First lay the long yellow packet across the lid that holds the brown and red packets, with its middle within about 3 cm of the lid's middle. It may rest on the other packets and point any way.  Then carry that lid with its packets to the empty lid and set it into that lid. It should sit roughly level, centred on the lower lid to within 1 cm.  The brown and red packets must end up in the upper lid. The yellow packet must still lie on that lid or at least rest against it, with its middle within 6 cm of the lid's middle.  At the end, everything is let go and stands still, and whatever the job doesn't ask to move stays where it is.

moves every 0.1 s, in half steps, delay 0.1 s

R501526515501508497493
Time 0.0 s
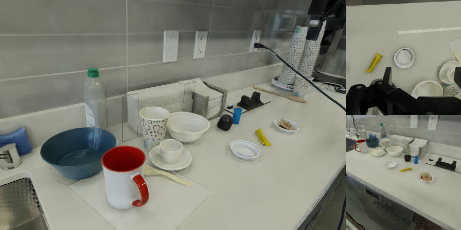C525 R586513387490599487421484441084e644442288

R502552531503516497493
R504562537503518497495
R509578544502522495492
R510582547504526492492
R511588551504528492492
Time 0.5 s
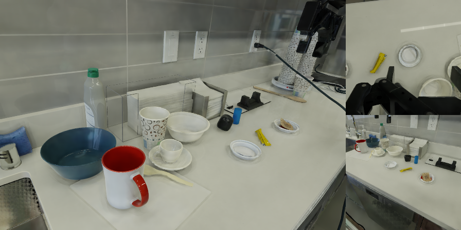C525 R586523393490599489415486449069e641441291

R511568538504522494500
R512570540504522494492
R513570542504524494492
R513580549506528494494
R511566538504522494500
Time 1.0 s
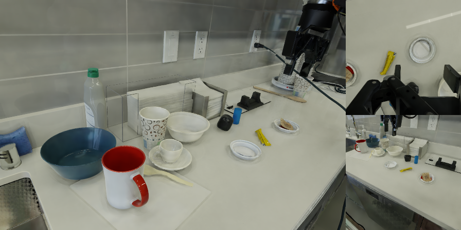C525 R586536401492599492409489461061e636441298

R512570540504522492492
R513572542504524492492
R513580550506526492493
R514566540504522494500
R513568542504522494493
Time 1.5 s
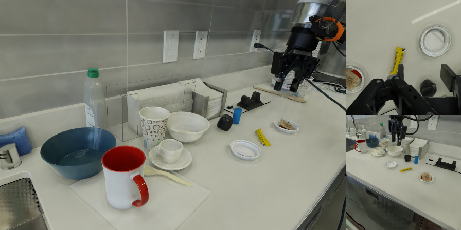C525 R587550408494600494404493473053e631442306

R513572544504524494493
R511578549504528494493
R509564539504522494500
R509570539502522495500
R508570540504524494500
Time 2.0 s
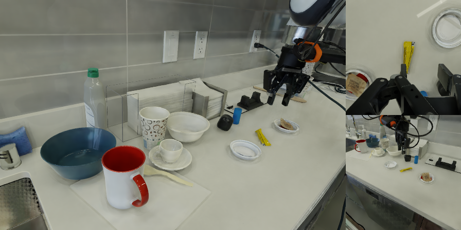C525 R588562414497600497401497486045e625444315

R507570544504524494500
R506564540502522495500
R506558534503518497500
R503548527502514499500
R503538520502512499500
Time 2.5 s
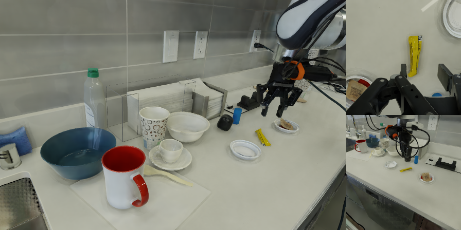C525 R589575420500600499400500497045e620446322

R501530516502510499500
R501524515503510501500
R502520512503508501500
R501518510501508502500
R501518508501508502500
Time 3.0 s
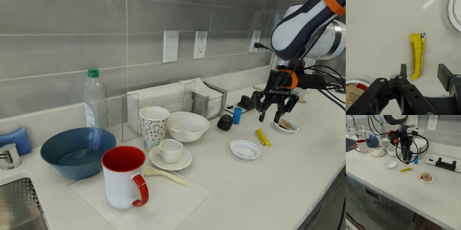C525 R589580421501600499400501500045e617448326

R501518508501508502500
R501514508501506502500
R501508508
R501504508
R501500508
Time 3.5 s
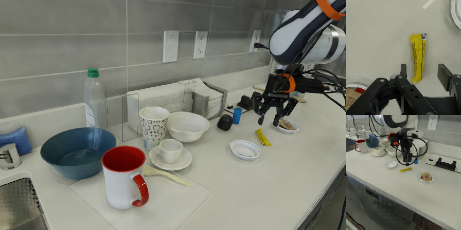C525 R589582421501600499400501501045e617449327

R501500508
R500500506
R502500506
hold
hold
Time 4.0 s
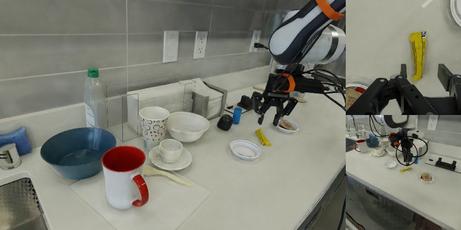C525 R589582422500600500400500503045e616449328

hold
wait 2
R495518493500500500491
R493536486500500500491
R492550484500500500488
R494554483
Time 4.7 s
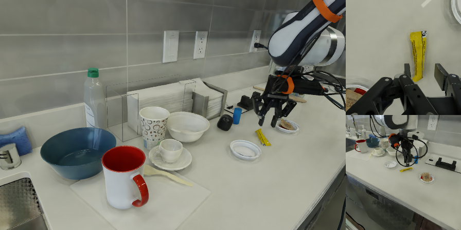C525 R589585422500600500400500504036e615450329

R497548484
R498536488
R500526489
R501520491
R501518491
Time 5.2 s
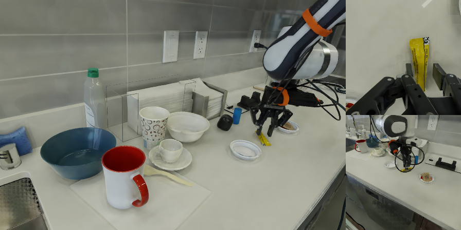C525 R588592421501600500400501505032e613452333

R501514491
R500512489
R500510489
R501508491
R501508491
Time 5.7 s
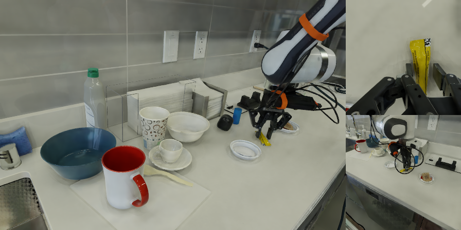C525 R588595421501600500400501505032e612453334

R501506491
R501506491
R501506491
R501506491
R501506491
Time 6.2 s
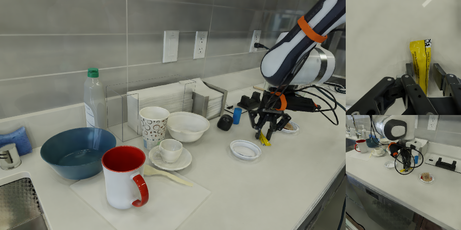C525 R588596421501600500400501505032e612454334

R501504491
R501502491
R501502491
R501502491
R503502490
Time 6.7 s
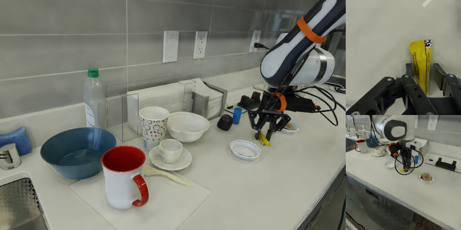C525 R588596421501600500400501505032e612454335

R503502490
R503502490
R503502490
R503502490
R501502491
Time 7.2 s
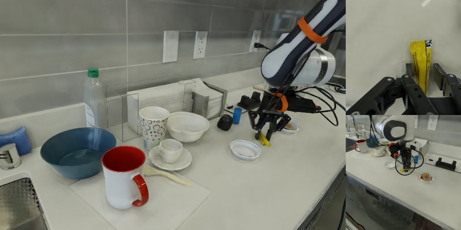C525 R588596421500600500400500503032e612454335

R502502493
R501502496
hold
hold
hold
R501500497499500498468
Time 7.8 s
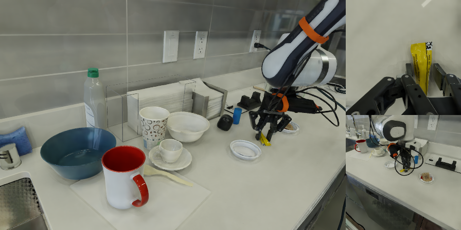C525 R588596420500600500400500503032e612453334

R501500497499500498468
R501500497499500498470
R497500499499500498478
R498474501499494498478
R498448501499490498478
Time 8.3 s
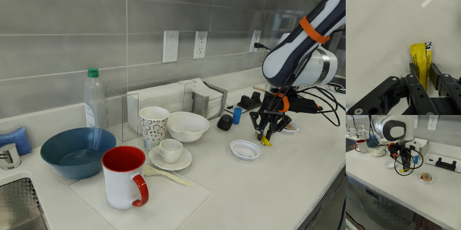C525 R589596420500600500400500503021e613453333

R504426505499474498490
R508406516502460499490
R524404532504450501490
R541412545504446501490
R560434555504444501490
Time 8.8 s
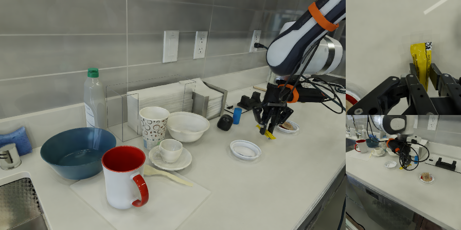C525 R590586419501600498402500480021e616450330

R569452563504444501490
R572466566504444499490
R569474569504442499490
R565480571504442499490
R564484575502442499490
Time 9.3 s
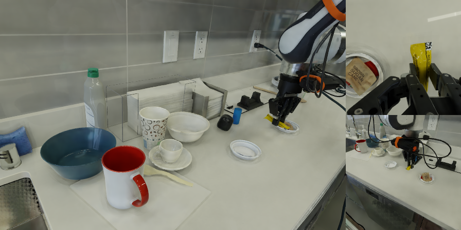C525 R603582427500600499415500447021e620450331

R564486575502444499490
R563486578502444499490
R561488578503444501490
R559490577503444501490
R553500573503446501490
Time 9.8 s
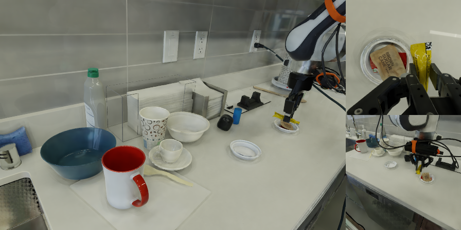C525 R615582435501600499439500421021e622453336

R542508566503452503490
R531512559503460503490
R519514548503472503490
R508514542505482502490
R502510537505488502490
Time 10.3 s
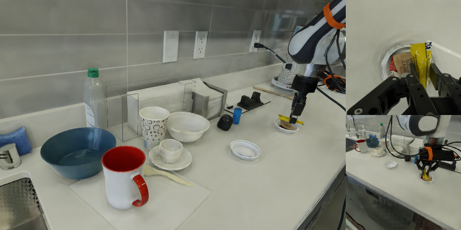C525 R622587440501600497459498409021e623456342

R500508536507492502490
R501506538509494501490
R501504540509496501490
R503504539509496501490
R503500539509498501490
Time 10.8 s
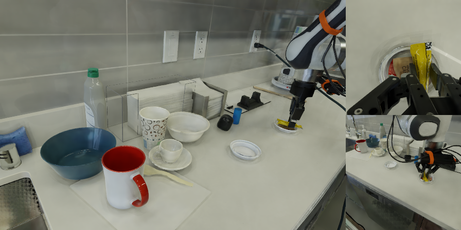C525 R622591439501600496463497407021e623458344

R503496539510498503490
R502492537510498503490
R502492537509498501490
R504492535509500501490
R504492535509500501490
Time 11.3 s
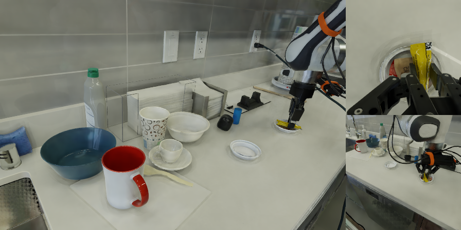C525 R622591441501600497463498407021e623458345

R502492531507500502490
R501494521
R500494513
R499496504
hold
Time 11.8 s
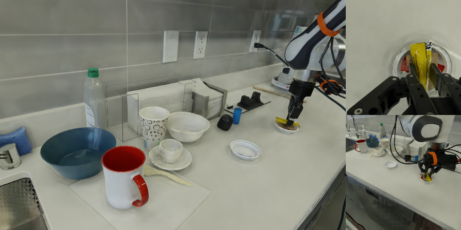C525 R622591445500600501463501407021e623459346

hold
R499500496
R499500496
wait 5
R501500496500500500514
R501500496500500500510
R501500496500500500510
